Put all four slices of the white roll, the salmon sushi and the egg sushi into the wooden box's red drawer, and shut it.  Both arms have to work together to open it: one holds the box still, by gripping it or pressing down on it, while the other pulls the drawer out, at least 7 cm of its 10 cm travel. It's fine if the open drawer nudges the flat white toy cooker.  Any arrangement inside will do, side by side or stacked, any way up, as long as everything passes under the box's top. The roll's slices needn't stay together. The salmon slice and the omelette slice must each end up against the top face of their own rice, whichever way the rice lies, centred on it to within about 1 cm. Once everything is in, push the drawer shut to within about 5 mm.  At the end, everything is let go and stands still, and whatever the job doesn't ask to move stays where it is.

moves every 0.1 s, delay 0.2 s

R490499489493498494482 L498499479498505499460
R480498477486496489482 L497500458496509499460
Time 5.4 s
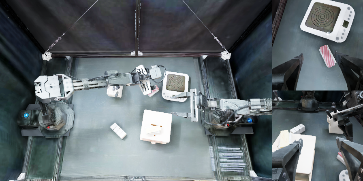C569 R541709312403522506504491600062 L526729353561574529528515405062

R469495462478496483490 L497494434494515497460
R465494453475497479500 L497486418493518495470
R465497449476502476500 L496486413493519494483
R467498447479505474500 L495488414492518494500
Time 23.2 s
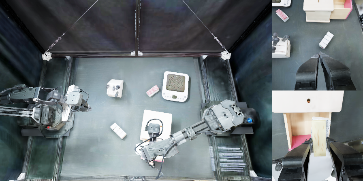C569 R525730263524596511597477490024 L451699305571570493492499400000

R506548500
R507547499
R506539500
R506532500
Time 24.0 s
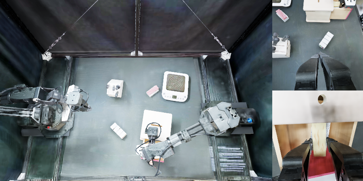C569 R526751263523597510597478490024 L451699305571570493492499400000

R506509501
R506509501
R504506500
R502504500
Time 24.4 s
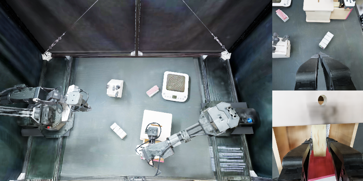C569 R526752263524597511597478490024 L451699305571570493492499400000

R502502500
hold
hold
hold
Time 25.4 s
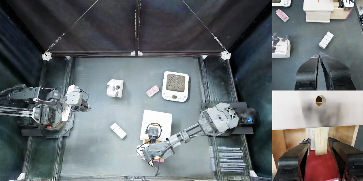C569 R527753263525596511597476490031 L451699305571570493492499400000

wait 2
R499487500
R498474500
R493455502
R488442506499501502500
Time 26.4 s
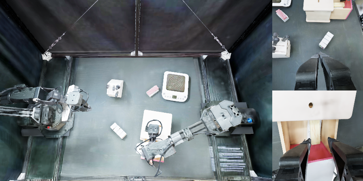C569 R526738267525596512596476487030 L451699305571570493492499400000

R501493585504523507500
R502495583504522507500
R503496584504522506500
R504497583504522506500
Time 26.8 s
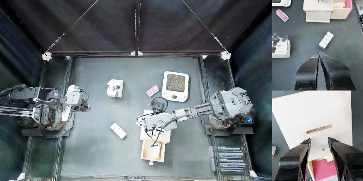C569 R525733294520597510591485463030 L451699305571570493492499400000

R504499584503522506500
R504500583503522506500
R504512579503523506500
R504522574503522506500
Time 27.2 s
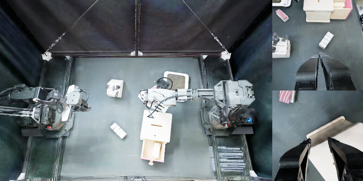C569 R525733321516598509580492440030 L451699305571570493492499400000

R504531557502519504500
R504536543502516503500
R503525524501509501500
R502513511500504500500
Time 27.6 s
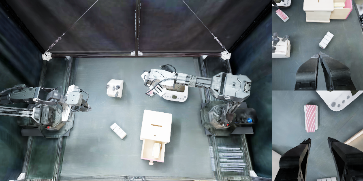C569 R525740344511599508563500422030 L451699305571570493492499400000

R503505505
R503503504
R503503504
R503503504
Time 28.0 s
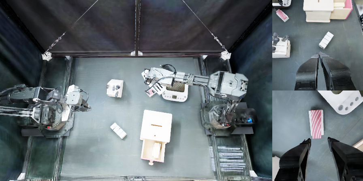C569 R525744347510599508560501420030 L451699305571570493492499400000

R503503503
R502501503
hold
hold
hold
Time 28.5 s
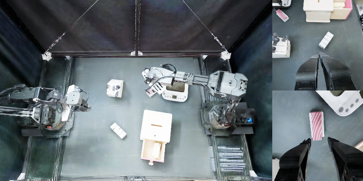C569 R525744348511599508559500419030 L451699305571570493492499400000

hold
R501512503500500500516
R503524505500500500516
R503529506501499500510
R503528505
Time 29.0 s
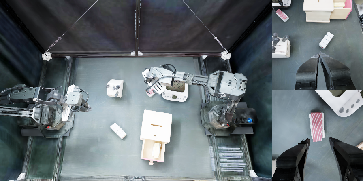C569 R526746349511599508559500419040 L451699305571570493492499400000

R502525502
R502523501
R501514501
R500506502
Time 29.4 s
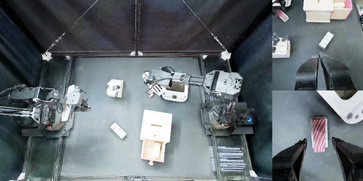C569 R526756350511599509559501419046 L451699305571570493492499400000

hold
hold
hold
hold
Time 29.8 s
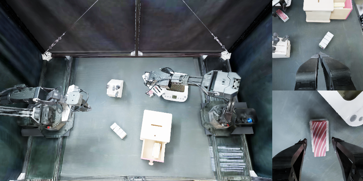C569 R527758350511599509559501419046 L451699305571570493492499400000

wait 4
R501500500500500500460
R501500500500500500460
R500500500500500500468
R500499499500500500477
R501500500500500500477
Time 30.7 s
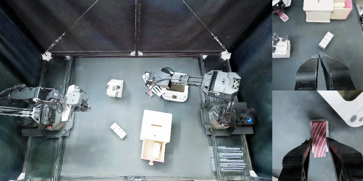C569 R527759350511599509559501419024 L451699305571570493492499400000

R500500499500500500477
R500481498
R500462498
R496439491500495503490
R492425484501489506490
R489426468502484508490
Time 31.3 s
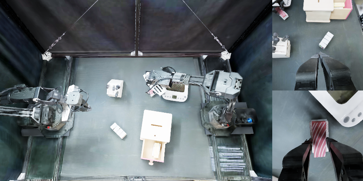C569 R529753350513599508559498419024 L451699305571570493492499400000

R488433453502481509490
R486454436502480509490
R487469427502480509490
R489485421502481507490
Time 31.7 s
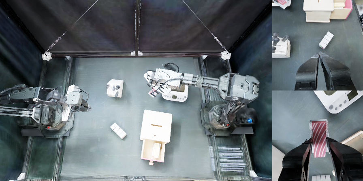C569 R527732339505599511572504430024 L451699305571570493492499400000

R490492420503482506490
R490495421503483506490
R491496422504483506490
R492496422504483506490
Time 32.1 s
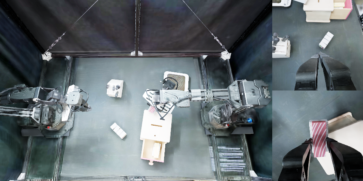C569 R524727313496599513584511447024 L451699305571570493492499400000

R492496421504482506490
R491499423504482506490
R488500424504483506490
R490502435504486505490
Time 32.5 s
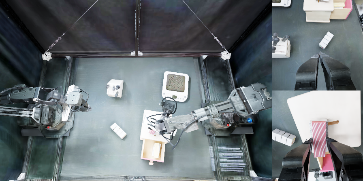C569 R523727287487598516592518466024 L451699305571570493492499400000

R491503445503488504490
R493501467501493503490
R494498483500497502490
R495496493
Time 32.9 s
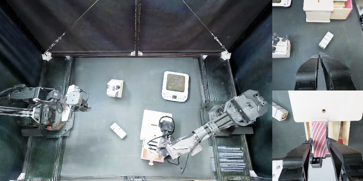C569 R521728269481596518595522480024 L451699305571570493492499400000

R496496495
R496496496
R496496496
R497497496
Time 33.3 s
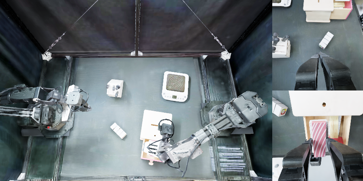C569 R521729265480596518596523482024 L451699305571570493492499400000

R499499497
R500499497
R500499498
hold
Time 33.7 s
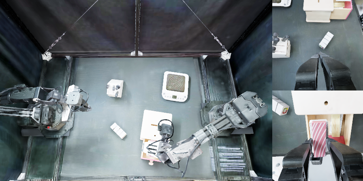C569 R520728265479596518595524482024 L451699305571570493492499400000

hold
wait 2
R498517500
R497534501500499500490
R498544502
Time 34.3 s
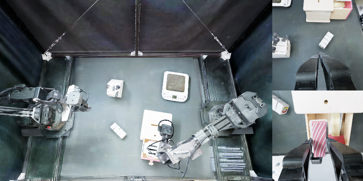C569 R520728264479596517595524483024 L451699305571570493492499400000

R500546503
R500544505
R501543506
R502534506
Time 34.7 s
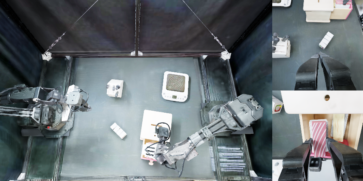C569 R518741263477596516595525484024 L451699305571570493492499400000

R501527506
R502516506
R502509506
R503505506
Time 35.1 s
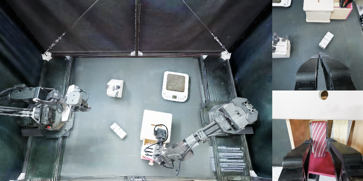C569 R518751263477596517595525484024 L451699305571570493492499400000

R503504505
R503504506
R503504506
R502504505
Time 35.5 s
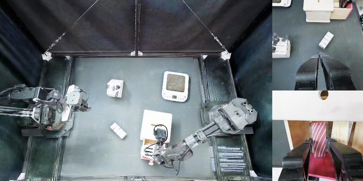C569 R518752263477596517595525484024 L451699305571570493492499400000

R501502504
R501501502
hold
hold
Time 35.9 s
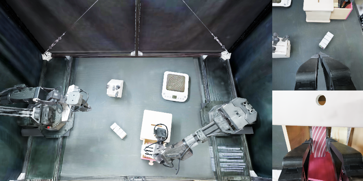C569 R518753264478596517596525484024 L451699305571570493492499400000

hold
R500500500500500500514
R500500500500500500506
hold
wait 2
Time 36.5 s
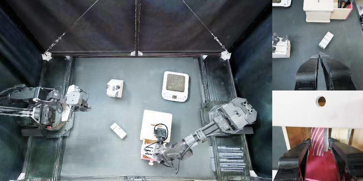C569 R518753264478596517596525484031 L451699305571570493492499400000

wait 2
R501489500
R502477499
R503460499
R502446497
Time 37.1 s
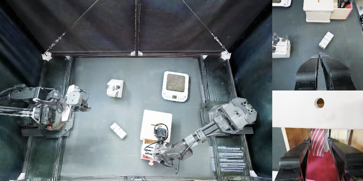C569 R519753265480596518596523483030 L451699305571570493492499400000

R483445506501488500500
R465450516503476497500
R448460528505470496500
R440472535506468494500
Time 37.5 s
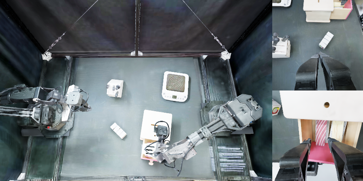C569 R518738266480596518598521494030 L451699305571570493492499400000

R438492535506466494500
R438506534506465494500
R443522530506467495500
R448529528505469495500
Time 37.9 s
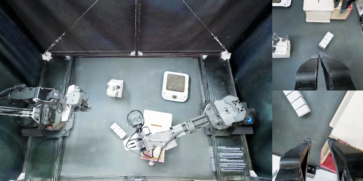C569 R501732276481597518594513531030 L451699305571570493492499400000

R457526522504475497500
R463520518503480498500
R477507509501488501500
R487497503500495502500
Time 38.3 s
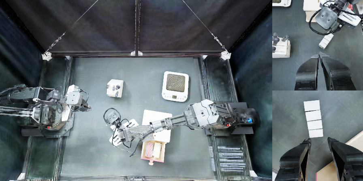C569 R482744286484597518573500568030 L451699305571570493492499400000

R492491499499498503500
R494491498500499503500
R494489499500499503500
R494490499499499503500
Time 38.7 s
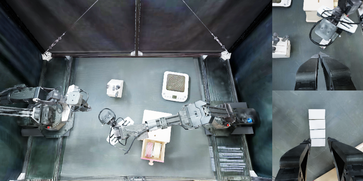C569 R479747288484597517569499573030 L451699305571570493492499400000

R496491499
R497494499
R498494500
R498495500
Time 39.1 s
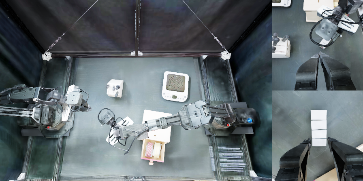C569 R478746288482597517568500573030 L451699305571570493492499400000

R499496500
R500497500
R500497500
hold
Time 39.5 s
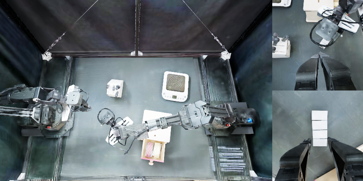C569 R477745287482597516568500573030 L451699305571570493492499400000

R500497500
hold
R500498501
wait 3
R499515504500501500522
R496530510501501500522
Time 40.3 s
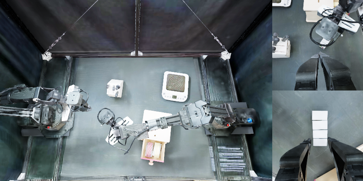C569 R477745287481597516568501574030 L451699305571570493492499400000

R497539511501501499513
R499544509
R502537504501501497500
R503526502501501497500
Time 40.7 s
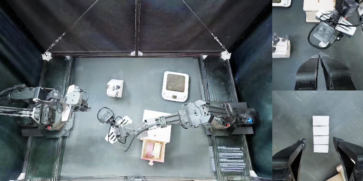C569 R475749289478596516568503574051 L451699305571570493492499400000

R504518501501501497500
R505518501501501496500
R505517500500501497500
R505517500500501497500
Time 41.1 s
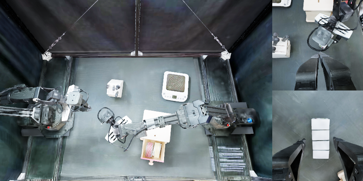C569 R474753290478596516568503573051 L451699305571570493492499400000

R503512500
R502507500
R501503500
hold
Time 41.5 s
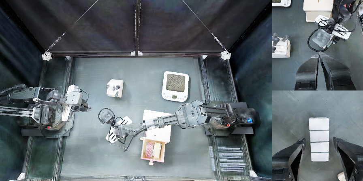C569 R475757290480597517569501573051 L451699305571570493492499400000

hold
R500500500500500500460
R501501499500500499460
R501501500500500499463
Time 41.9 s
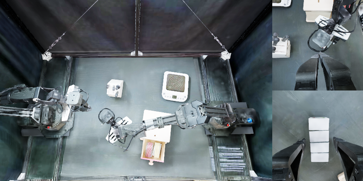C569 R476757290481597517569501573044 L451699305571570493492499400000

R500501499500499500465
R500501500500500500465
R500501500500500500465
R502480499
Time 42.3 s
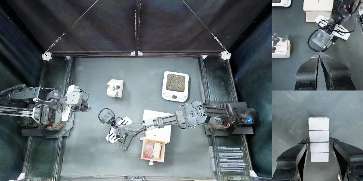C569 R476757290481597517569501573036 L451699305571570493492499400000

R504461497
R516440488500492501490
R526422477499484503490
R537418468499479504490
R545425462499478503490
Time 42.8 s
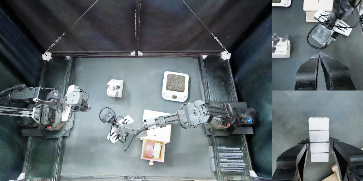C569 R480749290484597517566498575036 L451699305571570493492499400000

R554442457499477502490
R561457456499476502490
R564483455499476502490
R564502455499477503490
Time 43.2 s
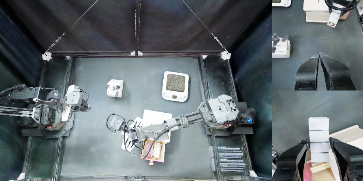C569 R496727279480597511545499590036 L451699305571570493492499400000

R554513462499481502490
R544514469499485502490
R525507482500491502490
R511501492500495502490
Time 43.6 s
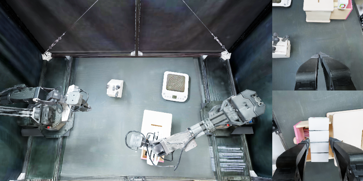C569 R517729266477597505522500598036 L451699305571570493492499400000

R503497497500498502490
R501497499
R500496498
R500496498
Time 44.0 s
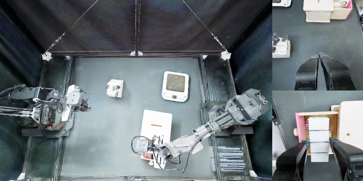C569 R522731263476597504517500599036 L451699305571570493492499400000

R501497497
R501498498
hold
hold
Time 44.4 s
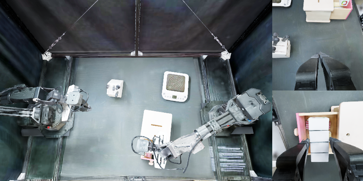C569 R522730263475597504516500599036 L451699305571570493492499400000

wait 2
R501515501
R501530502
R501533501
R501535501
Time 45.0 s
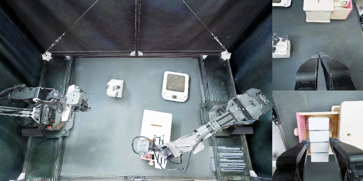C569 R522732263474597503515501599036 L451699305571570493492499400000

R500530502
R500526502
R500517501
R501512502
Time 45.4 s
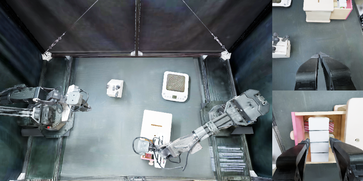C569 R522740263473596503515501599036 L451699305571570493492499400000

R501509502
R500507502
R500507502
R500507502
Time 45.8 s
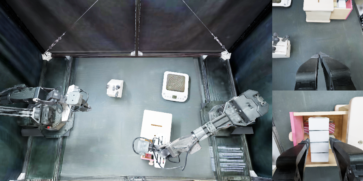C569 R522742263473596503515501599036 L451699305571570493492499400000

R500505501
R500503501
R500502501
R500500500
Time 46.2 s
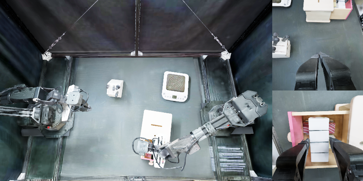C569 R522744263475597503515500599036 L451699305571570493492499400000

hold
R500500501499500500514 L517507499
R500500501499500500506 L535514499
R501485497501502500500 L554524498
R500470495502505501500 L564528496
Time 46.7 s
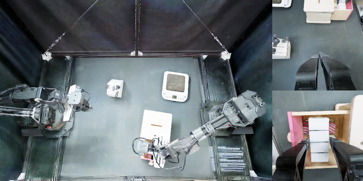C569 R522744263475597503516501599040 L454700305571570494492499400000

R500470486507517505500 L569528496
R501473476512526509500 L571525495
R503481469515530512500 L572524495
R504487468517531513500 L572523494
